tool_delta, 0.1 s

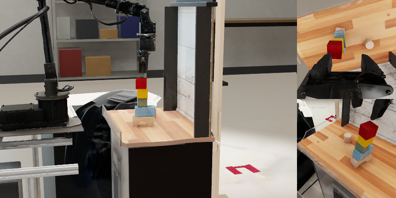R -17 182 1363, -1 100 2, 2 -2 100, 55. Camera 357, 0 20 98, 100 1 0

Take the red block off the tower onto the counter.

R502489500502499504501
